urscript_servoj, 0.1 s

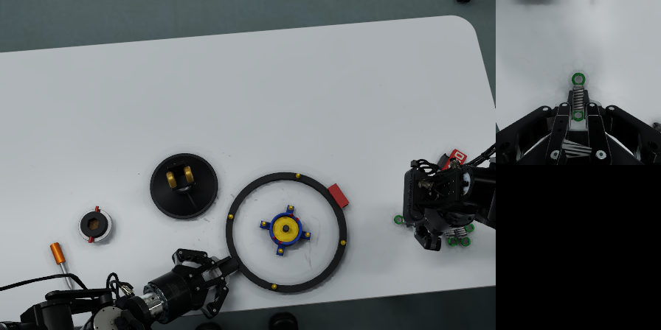R joints 90 -25 -73 78 -96 -8 22, 312 -325 15, 3 14 -99, 97 -26 0, 16. L joints -50 27 27 -94 -61 -17 -15, 271 38 20, 34 -75 -57, 91 41 0, 20. Camera 159 14 1044, 28 -4 -96, -13 -99 0
servoj([1.5763, -0.4293, -1.2795, 1.3528, -1.6808, -0.1319, 0.3777]) # right
rq_move(209) # right
servoj([-0.8808, 0.4763, 0.4709, -1.6384, -1.0566, -0.3040, -0.2582]) # left
rq_move(195) # left

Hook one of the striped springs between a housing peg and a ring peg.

servoj([1.5740, -0.4282, -1.2789, 1.3506, -1.6797, -0.1313, 0.3761]) # right
rq_move(255) # right
rq_move(255) # left
